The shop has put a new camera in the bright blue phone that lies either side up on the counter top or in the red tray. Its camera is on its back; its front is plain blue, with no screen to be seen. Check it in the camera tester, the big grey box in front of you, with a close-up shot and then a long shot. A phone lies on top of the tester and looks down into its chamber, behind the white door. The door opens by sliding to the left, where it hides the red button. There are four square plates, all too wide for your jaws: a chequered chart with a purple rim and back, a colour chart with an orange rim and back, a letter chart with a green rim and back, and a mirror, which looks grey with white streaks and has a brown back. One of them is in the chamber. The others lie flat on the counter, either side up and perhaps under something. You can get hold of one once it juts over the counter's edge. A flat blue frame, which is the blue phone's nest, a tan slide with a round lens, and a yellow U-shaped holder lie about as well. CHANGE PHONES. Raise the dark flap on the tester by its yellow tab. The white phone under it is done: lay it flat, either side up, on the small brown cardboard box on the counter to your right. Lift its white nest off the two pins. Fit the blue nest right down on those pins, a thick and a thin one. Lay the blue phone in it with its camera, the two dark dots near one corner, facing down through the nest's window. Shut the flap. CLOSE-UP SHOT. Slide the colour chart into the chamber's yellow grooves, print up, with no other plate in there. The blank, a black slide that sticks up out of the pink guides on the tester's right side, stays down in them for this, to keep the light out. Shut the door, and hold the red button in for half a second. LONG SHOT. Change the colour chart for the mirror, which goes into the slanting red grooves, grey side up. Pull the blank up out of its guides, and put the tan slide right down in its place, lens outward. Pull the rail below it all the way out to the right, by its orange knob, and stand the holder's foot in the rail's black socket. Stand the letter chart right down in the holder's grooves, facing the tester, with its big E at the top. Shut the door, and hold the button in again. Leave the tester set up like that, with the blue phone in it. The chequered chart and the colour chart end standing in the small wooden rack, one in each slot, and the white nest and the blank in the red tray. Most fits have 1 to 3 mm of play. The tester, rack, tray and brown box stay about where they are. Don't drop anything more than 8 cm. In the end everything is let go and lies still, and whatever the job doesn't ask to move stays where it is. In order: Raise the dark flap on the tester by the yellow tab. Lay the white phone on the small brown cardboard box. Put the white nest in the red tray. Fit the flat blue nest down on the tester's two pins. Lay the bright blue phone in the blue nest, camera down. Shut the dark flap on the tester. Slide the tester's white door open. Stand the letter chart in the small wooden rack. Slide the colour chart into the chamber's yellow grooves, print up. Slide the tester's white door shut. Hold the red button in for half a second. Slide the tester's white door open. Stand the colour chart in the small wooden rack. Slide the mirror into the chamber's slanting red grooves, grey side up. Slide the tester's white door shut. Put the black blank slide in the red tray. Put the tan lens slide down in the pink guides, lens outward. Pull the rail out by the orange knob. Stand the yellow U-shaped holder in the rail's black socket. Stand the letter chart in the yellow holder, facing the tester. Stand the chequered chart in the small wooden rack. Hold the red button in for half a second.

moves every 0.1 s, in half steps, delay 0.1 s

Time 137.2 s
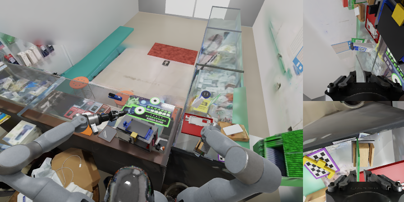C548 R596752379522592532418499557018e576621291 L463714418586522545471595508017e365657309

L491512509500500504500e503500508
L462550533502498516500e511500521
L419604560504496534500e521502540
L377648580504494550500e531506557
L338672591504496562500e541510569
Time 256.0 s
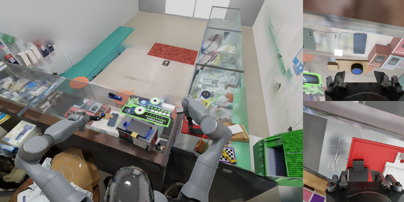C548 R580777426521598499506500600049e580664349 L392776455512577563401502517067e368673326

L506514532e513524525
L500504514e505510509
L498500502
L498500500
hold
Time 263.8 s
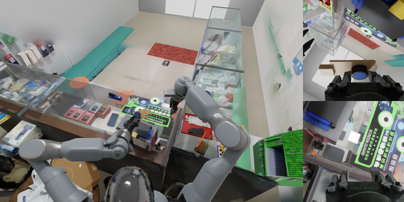C548 R523711419479594526497473596049e582637324 L479708408525533591412547508038e372672330

R350364396525474519500e512462422
R418428422515482508500e508480451
R465476462505494505500e507494479
R479480478
hold
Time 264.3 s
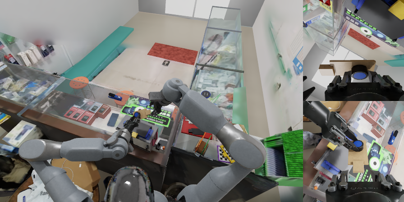C548 R499690401465587534487459590049e585631311 L479708408526533591412547508038e372672330

hold
hold
R497516506
R492530513
R493526507
R493522505e484490498
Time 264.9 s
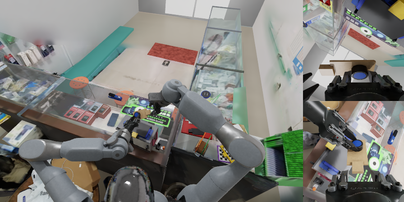C548 R499694403465587534488459591049e585631312 L479708408526533591412547508038e372672330

R491520507e481488496
R497518504
R495514505
R493514505
R492516503
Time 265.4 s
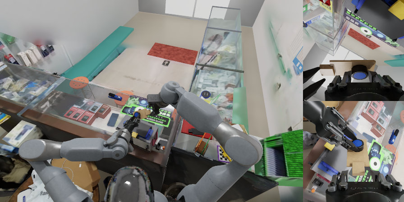C548 R497697405465587535488459590049e582630312 L479708408526533591412547508038e372672330

R494512501e485488494
R496510500e483486492
R499508504
R497508504
R494510503
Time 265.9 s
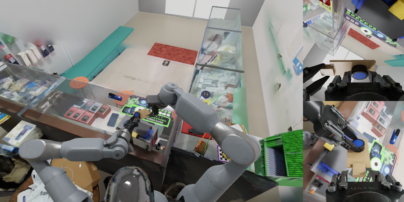C548 R496700406465587535488459590049e580629312 L479708408526533591412547508038e372672330

R494510501
R496506500500498500460
R498502500500498500460e491494495
R498502500500498500469e491492495
R500500502500500500478
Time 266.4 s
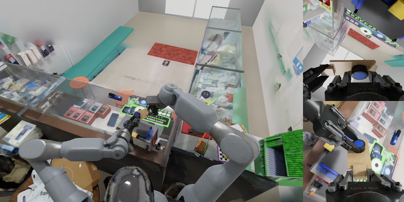C548 R496701406464587534487459591030e579629313 L479708408525534591412547507038e372672330

R500500500500500500478
R500500500500500500478
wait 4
L502500500500500498519
L502500500500500498519
L500500500500500500516
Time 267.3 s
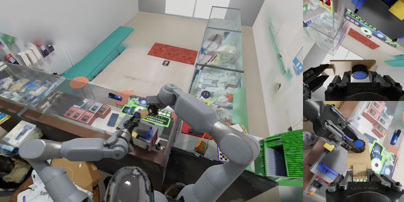C548 R496701406465587534487460591030e579628312 L480707408526533591412547508051e372672330

L498506500498500500505
L498506500
L496504500
hold
L496498486
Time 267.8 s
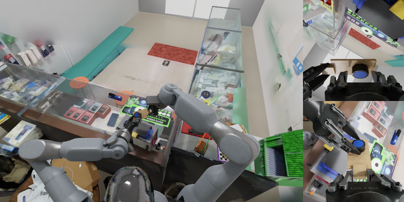C548 R496701406464587534487460591030e579628312 L479708408526533591412547508055e371672329

L493492473
L492484467
L492484469
L495488474
L495490478e492510497
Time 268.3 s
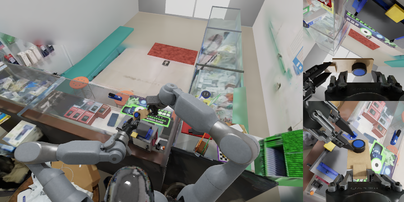C548 R496701406464587534487459591030e579628312 L477706401526534590412547508055e369671327

L496490484e494510499
L497494488
L497496488
L497494488
L497494488
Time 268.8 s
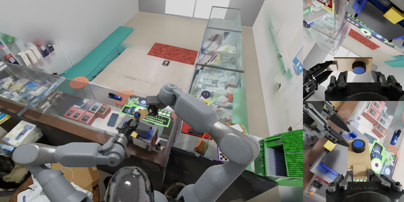C548 R496701406464587534487459591030e579628312 L476705398526534590412547508055e368672326

L497492490
L497494492
L498494496
L498498500
hold
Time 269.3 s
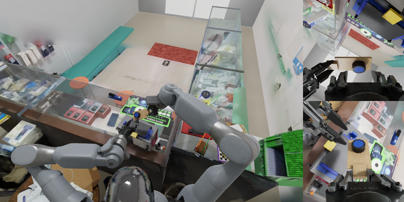C548 R496701406464587534487459591030e579628312 L476704396526534590412547508055e367672325

hold
R510498513506500497490e500498498
R532490548521500487490e497496494
R561476589539500477490e493492489
R576454611553496469490e490488483
R583434617558494463490e490486481
R576422605556490463490e488488481
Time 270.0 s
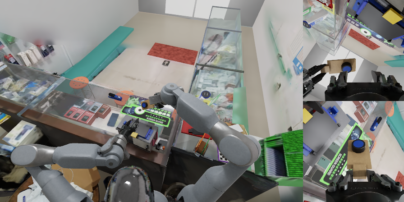C548 R511692429481575564473434570030e577626310 L476704396526533591412547508055e367672325

R559420587550488466490e490488483
R544432561539490471490e492490485
R524458533522494481490e493494491
R509484511507498493490e496496497
R504496503
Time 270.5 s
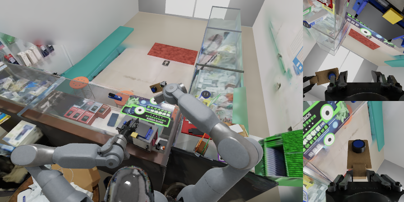C548 R520679443489557581453425547030e576624307 L476704396526533591412547508055e367672325

R502496502
R502496502
R502496502
R502496502
R502496502
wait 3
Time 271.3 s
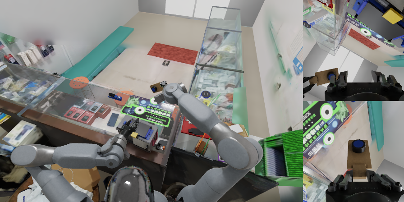C548 R520678443489557581453425546030e575624306 L476704396526533591412547508055e367672325

R502498504502500498490e500500500
R505492509507498495490e498498498
R508486517513496490490e498498496
R511482521516492484490e498498496
R509476525522488479490e498498496
R507472525525484475490e497496494
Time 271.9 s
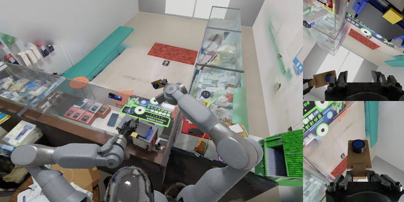C548 R522672448490546588443425533030e575624306 L476704396526533591412547508055e367672325

R501472522527480472490e495496493
R490472519528476468490e493494493
R481478512528472464490e493494493
R468488502526468463490e493494491
R460500489523464461490e495494491
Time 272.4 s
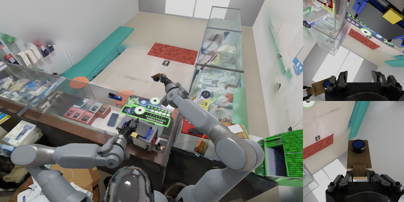C548 R519663453478525594419442497030e573622304 L476704396526533591412547508055e367672325

R451516476521460459490e495494489
R447534464517456458490e493494489
R445556450511454456490e493494489
R450574440505454457490e493494489
R457590427499454460490e493494489
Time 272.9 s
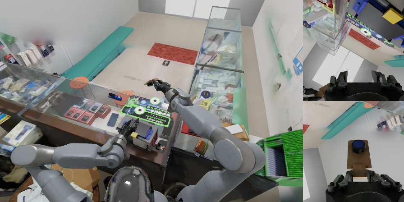C548 R504671444450525583414479454030e572621301 L476704396526533591412547508055e367672325

R468602417495454460490e493494489
R481610410491456461490e495494489
R496614404487460463490e495496489
R508612400484462466490e495496489
R518608401482466468490e495496491
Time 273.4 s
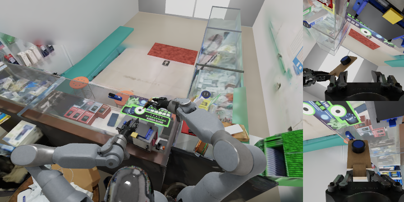C548 R500698420434551555436501423030e570620299 L476704396526533591412547508055e367672325

R527596408482470470490e495496493
R530586414481474474490e495496493
R531570424483480480490e495498495
R528556436486484484490e497498494
R522540453488490487490e498498496
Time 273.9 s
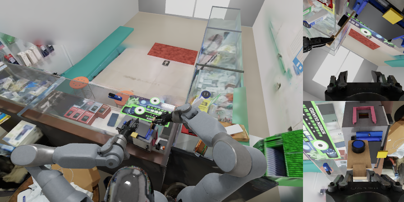C548 R506718400438572532455501411030e569619297 L476704396526533591412547508055e367672325

R515524472493494493490e498498498
R504510487e500500498
R501504496
R500504498
hold
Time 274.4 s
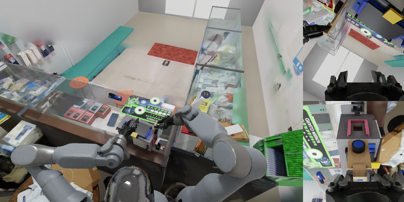C548 R508721396439574528458500409030e569619297 L476704396526533591412547508055e367672325

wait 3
R500508498500502500490
R502514498500504500490
R502520498
R502522498
R500524498e520510512
R500526498e522510513
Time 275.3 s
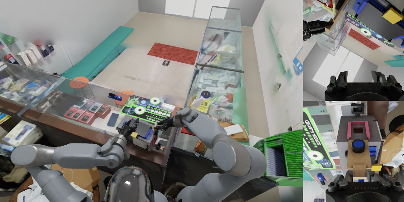C548 R509725396440574530456500410030e570620299 L476704396526533591412547508055e367672325

R498524498
R498524498
R500538498
R500550500
R502554500
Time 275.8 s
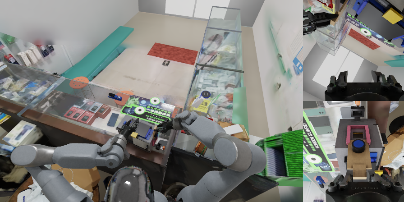C548 R508733396440574529456500410030e572622303 L476704396526533591412547508055e367672325

R502548500
R502540498
R502526498
R502522500
R502520500
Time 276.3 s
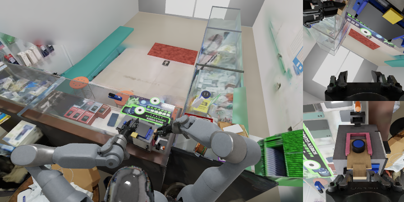C548 R508741396440574529456500410030e572624309 L476704396526533591412547508055e367672325

R502520500
R502516500
R502514500
R502512500
R500512500
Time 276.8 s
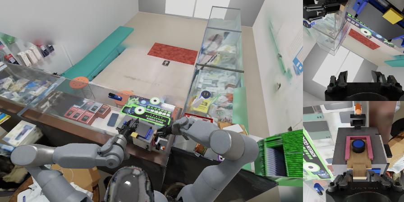C548 R508745396440574529456500410030e573625311 L476704396526533591412547508055e367672325

R500512500
R502512500
R502508500
hold
hold
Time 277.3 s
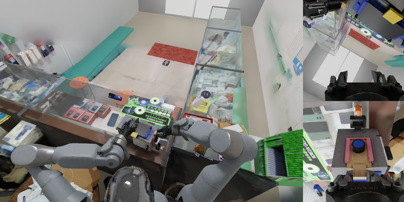C548 R508746396440574529456500410030e572625313 L476704396526533591412547508055e367672325

hold
R500502500500502498521
R500502500500502498521
R500502498498500500518
R498498500500500500505
hold
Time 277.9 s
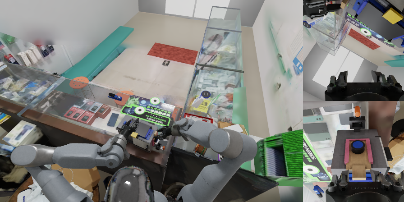C548 R509747396440575529456500410049e572625313 L476704396526533591412547508055e367672325

hold
hold
R507488495
R517478490
R525470489
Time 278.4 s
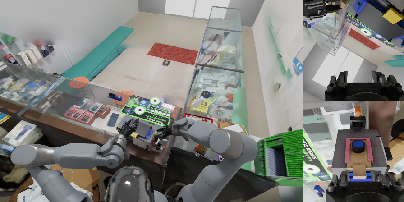C548 R510745395441575529456500410049e573625310 L476704396526533591412547508055e367672325

R529466488
R527470489500500500487
R523474491500500500487
R512486497500500500490
R504496500
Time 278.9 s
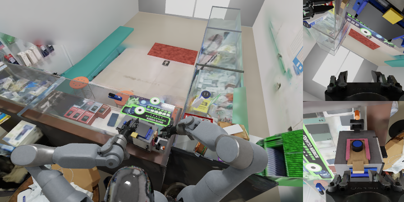C548 R515738393440575529456500410037e574623304 L476704396526533591412547508055e367672325

hold
hold
R520544498495502491500e495506523
R558638481484500470500e477518575
R585706457476498455500e460534616
R573674453479496462500e464536603
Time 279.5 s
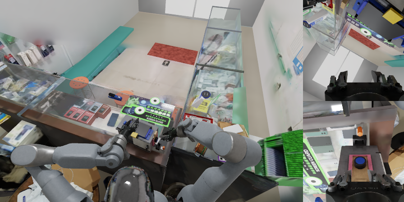C548 R525761390456587523456501410037e572625311 L476704396526533591412547508055e367672325

R533584470488496483500e482520551
R509520491
hold
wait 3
R493518505
R485534508
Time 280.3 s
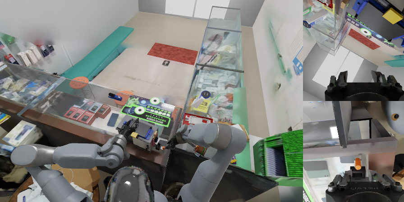C548 R529772386462591518457500409037e569629323 L476704396526533591412547508055e367672325

R479542507
R481538506e510528533
R483532506e516526528
R484528504
R486526504
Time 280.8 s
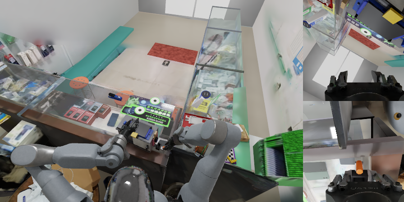C548 R525781388462591518458500409037e569634330 L476704396526533591412547508055e367672325

R488526503
R492516503500500502470
R496506500500500500470
R498500502500500500480
R498500500500500500492e508504499
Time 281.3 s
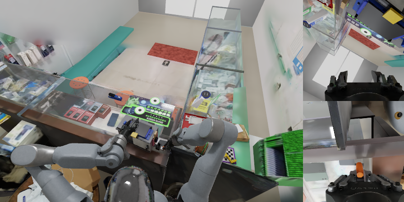C548 R524784388462591518458500409016e569637333 L476704396526533591412547508055e367672325

R498500500500500500492
R498500500500500500492
R517500492
R536500483
R557500473
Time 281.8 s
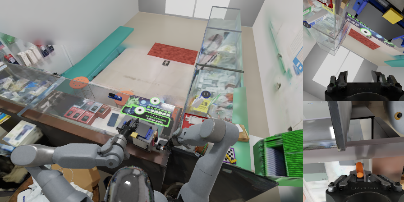C548 R527784387462591517458500409016e571637332 L476704396526533591412547508055e367672325

R567500470
R546500478
R546500478
R559500472
R546500478
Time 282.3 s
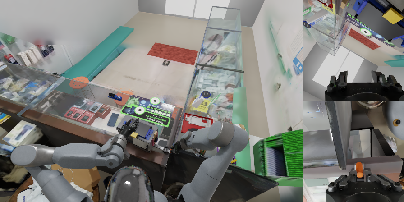C548 R540784381462591517458500409016e577636326 L476704396526533591412547508055e367672325

R544500480
R548500478
R546500480
R538500483
R532500484
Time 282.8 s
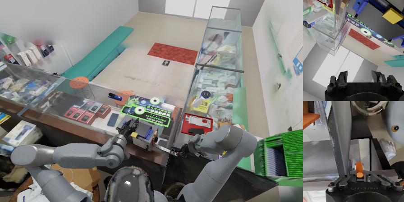C548 R550784376462591517458500409016e582635322 L476704396526533591412547508055e367672325

R529500486
R519500492
R517500492
R515500494
R513500494
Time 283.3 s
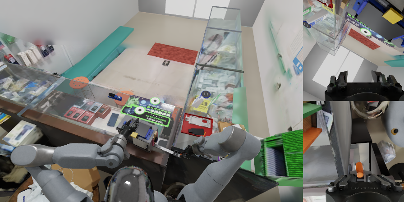C548 R555784374462591517458500409016e583635319 L476704396526533591412547508055e367672325

R510500497
R510500497
R509500495
R511500495
R511500495
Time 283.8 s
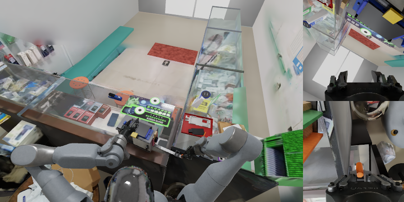C548 R557784373462591517458500409016e584635318 L476704396526533591412547508055e367672325

R506500497
hold
hold
hold
R502500500500500500519
R502500500500500500519
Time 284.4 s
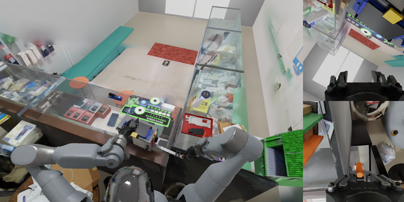C548 R558784372462591517458500409018e585635318 L476704396526533591412547508055e367672325

R502500500500500500515
hold
hold
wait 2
R506486497
R511470495
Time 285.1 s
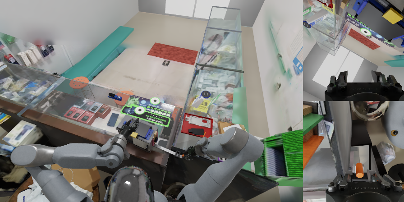C548 R559783372462591517458499409033e584634316 L476704396526533591412547508055e367672325

R519454494
R521446489
R517452492
R513464494
R505482495
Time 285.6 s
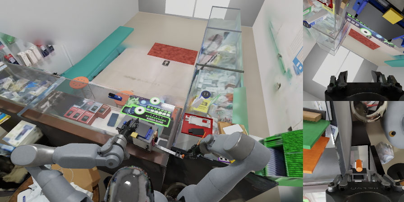C548 R564773370462591517458500409033e583629308 L476704396526533591412547508055e367672325

R500494498
hold
R496500499
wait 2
R494490517506508501500e501496490
R489460560521528503500e502488466
R490426594533546504500e502482437
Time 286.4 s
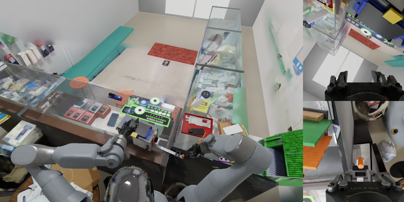C548 R563769376463589527449505414033e582627303 L476704396526533591412547508055e367672325

R496408595535554504500e502480421
R505414570529548504500e501484425
R504442534516530502500e500490448
R501476510506512501500e501496476
R496494502
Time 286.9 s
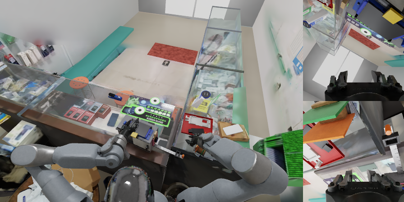C548 R564752391476580555423519439033e583624290 L476704396526533591412547508055e367672325

hold
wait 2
R505498507502502500500e502502502
R516494528504510500500e507506509
R531488557508518501500e514512518
R549482583510528503500e524518527
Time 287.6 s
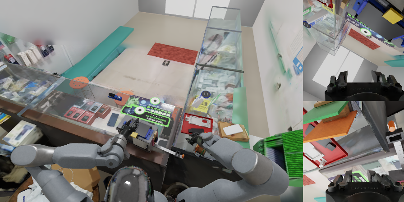C548 R567751396479578559419520445033e585625292 L476704396526533591412547508055e367672325

R567478600513538504500e530526534
R582474611515544504500e537532540
R600476610513552506500e542540543
R614482603509558511500e544546547
R624492589508564513500e546554547
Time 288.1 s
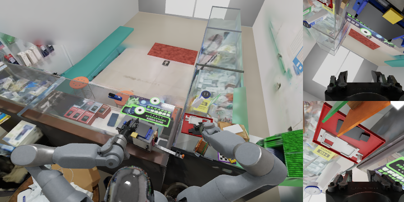C548 R590745422504571571402518488033e593634300 L476704396526533591412547508055e367672325

R633504568502568516500e550560544
R632522538496570519500e549566540
R630536512491570521500e549568534
R617552485483568526500e548572530
R606560463480568531500e547574522
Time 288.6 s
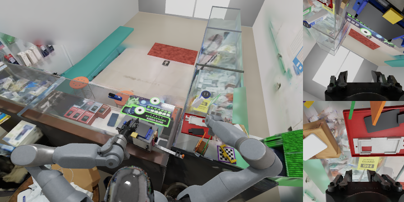C548 R622753427532579553413504548033e605649309 L476704396526533591412547508055e367672325

R586564445478564533500e544574515
R568566431476556533500e539570509
R551562425474550535500e537568503
R539554423476546535500e532564500
R529544428478538533500e528558495
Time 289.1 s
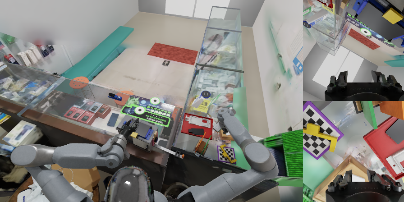C548 R636769407522596517447498585033e615666312 L476704396526533591412547508055e367672325

R522534435482530531500e523550493
R519526445485526528500e519542492
R514518454489520524500e515534492
R512512466492514515500e511526493
R508506481495508509500e505516495
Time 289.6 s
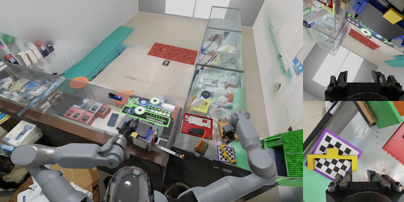C548 R639776393501600501466500594033e619675310 L476704396526533591412547508055e367672325

R503502496e502506500
hold
hold
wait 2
R502516500
R502534500
